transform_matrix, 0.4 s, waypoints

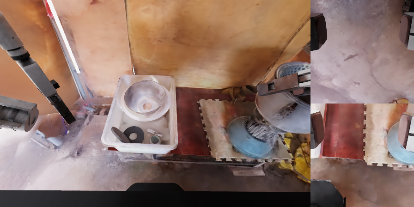R 380 -399 657, 56 3 -83, -1 -100 -5, 101. L 440 425 443, -9 -5 -100, -67 -74 9, 102. Base. Head 0 48. Camera 61 0 955, 66 0 -75, 1 -100 0
right matrix: 0.828 -0.010 0.560 0.380 -0.034 -0.999 0.033 -0.399 0.559 -0.046 -0.828 0.657; gripper: 0.101
left matrix: 0.740 -0.667 -0.086 0.440 -0.671 -0.739 -0.049 0.425 -0.031 0.094 -0.995 0.443; gripper: 0.102
base: 0.000 0.000 0.000
head: 0.000 0.846

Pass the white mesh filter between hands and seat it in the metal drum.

right matrix: 0.828 -0.010 0.560 0.380 -0.034 -0.999 0.032 -0.399 0.559 -0.046 -0.828 0.657
left matrix: 0.740 -0.667 -0.084 0.440 -0.672 -0.739 -0.049 0.425 -0.030 0.093 -0.995 0.443
base: 0.010 0.017 0.001
